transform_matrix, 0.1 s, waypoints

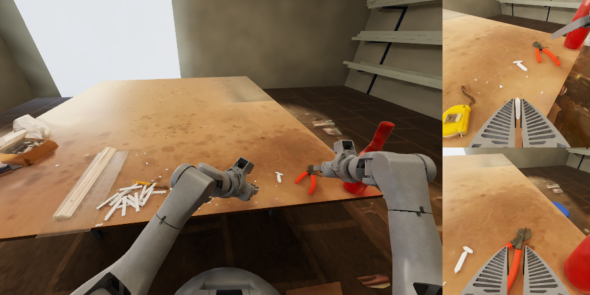R 485 -406 95, 76 -10 -64, -13 -99 0, 31. L 404 -110 62, 55 -53 -64, -70 -72 0, 10. Base. Camera -113 26 598, 84 0 -55, 0 -100 0
right matrix: 0.636 -0.132 0.760 0.485 -0.083 -0.991 -0.102 -0.406 0.767 0.002 -0.641 0.095; gripper: 0.031
left matrix: 0.459 -0.698 0.550 0.404 -0.452 -0.716 -0.532 -0.110 0.765 -0.005 -0.645 0.062; gripper: 0.010
base: 0.000 0.000 0.000

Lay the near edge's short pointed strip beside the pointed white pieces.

right matrix: 0.629 -0.130 0.766 0.485 -0.082 -0.992 -0.101 -0.405 0.773 0.001 -0.634 0.095; gripper: 0.032
left matrix: 0.459 -0.698 0.550 0.404 -0.452 -0.716 -0.532 -0.110 0.765 -0.005 -0.645 0.063; gripper: 0.006
base: 0.000 0.000 0.001
